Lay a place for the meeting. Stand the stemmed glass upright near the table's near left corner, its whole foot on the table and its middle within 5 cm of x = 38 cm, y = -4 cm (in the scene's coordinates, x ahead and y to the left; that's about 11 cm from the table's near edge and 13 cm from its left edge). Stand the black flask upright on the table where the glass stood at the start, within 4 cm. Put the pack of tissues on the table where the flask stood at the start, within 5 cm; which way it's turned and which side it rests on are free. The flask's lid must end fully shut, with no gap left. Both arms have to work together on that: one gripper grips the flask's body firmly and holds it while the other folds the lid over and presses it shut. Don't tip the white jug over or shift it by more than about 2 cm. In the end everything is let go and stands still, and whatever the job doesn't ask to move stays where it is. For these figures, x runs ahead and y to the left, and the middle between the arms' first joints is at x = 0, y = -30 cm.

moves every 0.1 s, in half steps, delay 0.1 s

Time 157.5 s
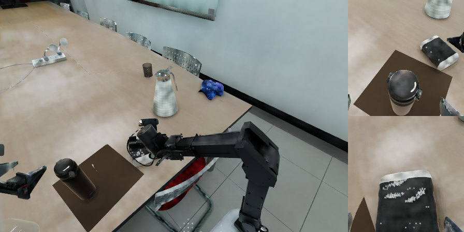C544 R467646363456557569590529533087 L404599305516551584598499482086

hold
hold
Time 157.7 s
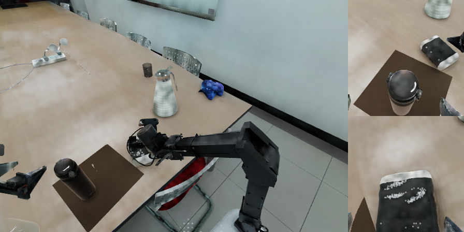C544 R467646363456557570590529533087 L404599305516551584598499482086

hold
hold
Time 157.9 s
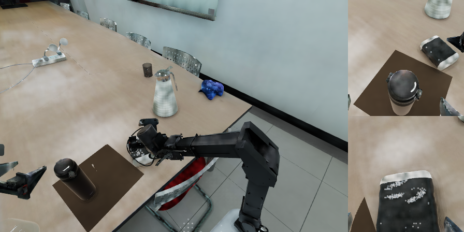C544 R467646363456557570590529533087 L404599305516551584598499482086

hold
hold
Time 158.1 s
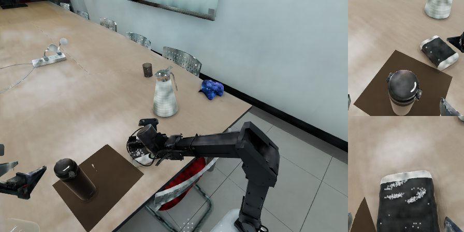C544 R467646363456557570590529533087 L404599305516551584598499482086

hold
hold
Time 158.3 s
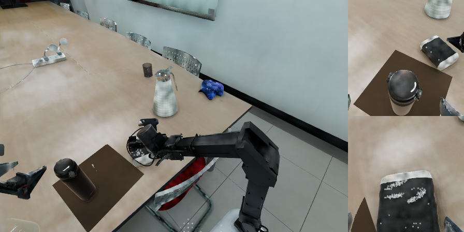C544 R466646363456557570590529533087 L404599305516551584598499482086

hold
hold
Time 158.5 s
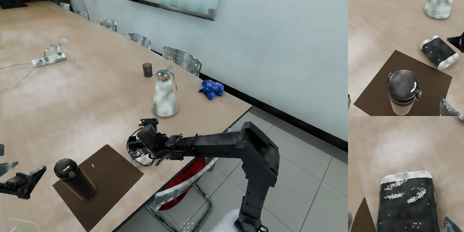C544 R466646363456557570590529533087 L404599305516551584598499482086

hold
hold
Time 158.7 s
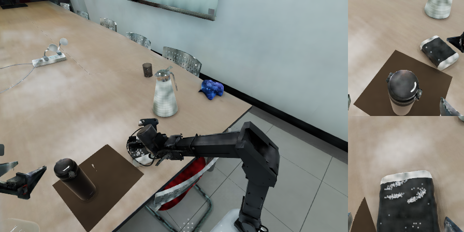C544 R466646363456557570590529533087 L404599305516551584598499482086

done
